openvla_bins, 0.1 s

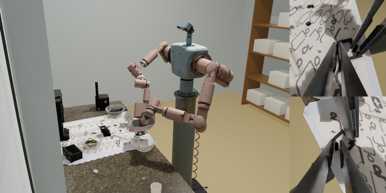R -13 229 1801, -11 96 -25, -98 -7 17, 13. L -51 239 1775, -24 44 86, 94 -11 32, 3. Camera 855, 0 -94 -34

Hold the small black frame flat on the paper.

128 128 128 128 128 128 67 128 128 128 128 128 128 7
